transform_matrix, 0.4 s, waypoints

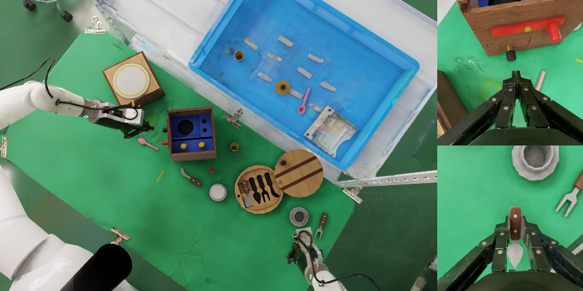R 408 -419 44, 18 19 -96, 73 -68 0, 16. L 425 230 80, 31 -50 -81, -85 -52 0, 0. Camera 329 -141 1539, 13 10 -99, 60 -80 0
right matrix: 0.654 0.735 0.180 0.408 0.709 -0.679 0.194 -0.419 0.265 0.001 -0.964 0.044; gripper: 0.016
left matrix: 0.423 -0.852 0.308 0.425 -0.687 -0.523 -0.505 0.230 0.592 0.002 -0.806 0.080; gripper: 0.000

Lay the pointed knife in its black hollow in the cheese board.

right matrix: 0.640 0.753 0.153 0.421 0.724 -0.657 0.209 -0.380 0.258 -0.022 -0.966 0.050; gripper: 0.000
left matrix: 0.423 -0.852 0.309 0.425 -0.687 -0.524 -0.504 0.230 0.591 0.001 -0.807 0.080
